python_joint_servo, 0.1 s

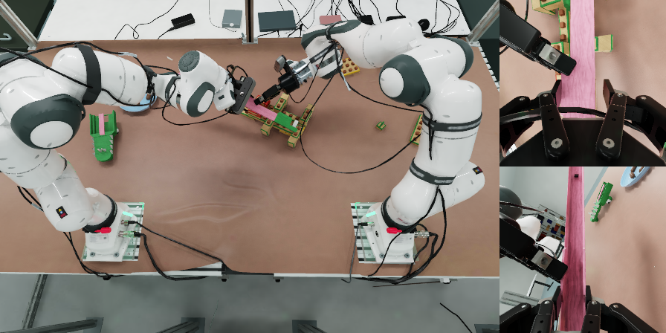R joints 22 32 5 -107 76 101 -75, 422 -35 195, -46 86 -24, 48 1 -88, 31. L joints -52 10 0 -129 -19 169 89, 409 2 209, 24 -44 -86, -76 46 -45, 54. Camera -268 -27 1087, 42 2 -91, 0 -100 -2
right.servo_j([0.379, 0.564, 0.079, -1.876, 1.327, 1.769, -1.309])
right.gripper.move(0.031)
left.servo_j([-0.910, 0.180, 0.004, -2.246, -0.328, 2.951, 1.547])
left.gripper.move(0.054)

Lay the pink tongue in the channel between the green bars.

right.servo_j([0.385, 0.565, 0.082, -1.871, 1.319, 1.766, -1.304])
right.gripper.move(0.000)
left.servo_j([-0.907, 0.184, 0.006, -2.247, -0.329, 2.949, 1.547])
